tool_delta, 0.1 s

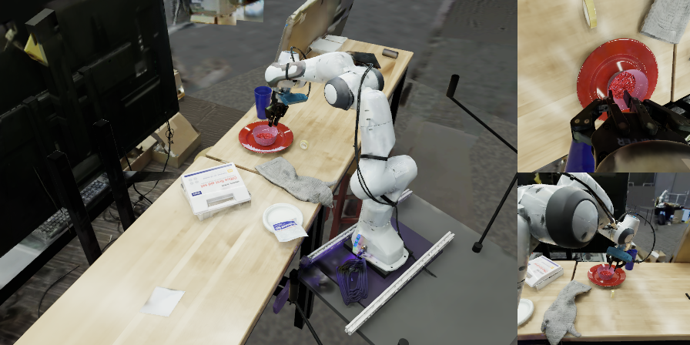R 64 1150 1709, -20 97 -15, -73 -25 -64, 31. Camera 1231, 0 65 76, 100 0 0

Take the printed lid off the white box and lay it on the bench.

R531546502503503489499
